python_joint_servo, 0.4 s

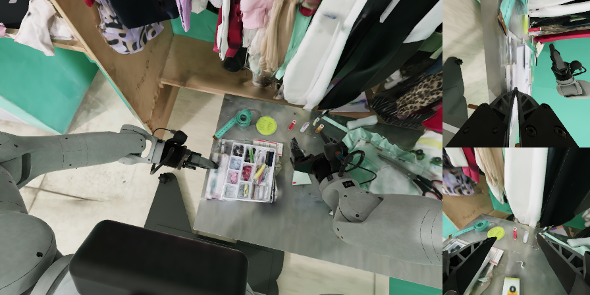R joints -147 37 88 -126 87 -40 -30, 415 -217 105, 82 32 -48, 37 -93 1, 82. L joints 45 -37 9 -84 -118 28 -37, 304 28 3, 4 -96 -28, 1 -28 96, 5. Camera 105 -40 767, 32 7 -94, 23 -97 0
right.servo_j([-2.571, 0.652, 1.528, -2.190, 1.524, -0.690, -0.530])
right.gripper.move(0.082)
left.servo_j([0.786, -0.648, 0.152, -1.466, -2.056, 0.495, -0.650])
left.gripper.move(0.005)

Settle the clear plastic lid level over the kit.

left.servo_j([0.786, -0.639, 0.156, -1.459, -2.045, 0.502, -0.666])
